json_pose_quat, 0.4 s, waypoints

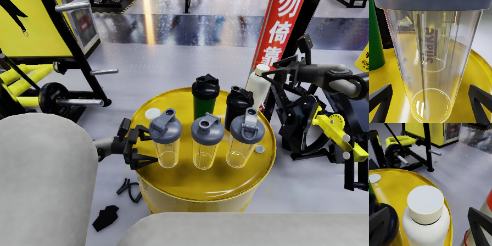R 639 -243 225, 64 72 -26, 75 -66 1, 89. L 423 149 65, -1 -100 -9, -100 1 -1, 89. Base. Camera 63 59 545, 70 0 -71, 0 -100 1
{"right": {"position": [0.639, -0.243, 0.225], "rotation": [0.249, -0.723, -0.330, -0.554], "gripper": 0.089}, "left": {"position": [0.423, 0.149, 0.065], "rotation": [0.477, 0.517, -0.525, 0.479], "gripper": 0.089}, "base": [0.000, 0.000, 0.000]}

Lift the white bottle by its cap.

{"right": {"position": [0.652, -0.226, 0.221], "rotation": [0.252, -0.721, -0.329, -0.555], "gripper": 0.090}, "left": {"position": [0.422, 0.185, 0.066], "rotation": [0.477, 0.519, -0.526, 0.476], "gripper": 0.090}, "base": [0.000, 0.000, 0.001]}
